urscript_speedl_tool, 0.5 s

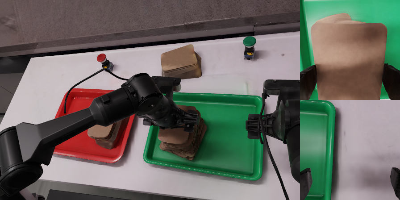R 124 586 232, 7 93 35, 98 0 -19, 100. L -130 605 288, 6 99 15, 95 -1 -30, 84. Camera 716, -27 82 51, 95 31 0

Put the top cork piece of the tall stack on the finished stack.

speedl(in_tool([0.000, 0.000, 0.000, 0.00, 0.00, 0.00]), a=5) # right
rq_move(0) # right
speedl(in_tool([-0.007, 0.002, 0.026, 0.00, 0.00, 0.00]), a=5) # left
rq_move(52) # left
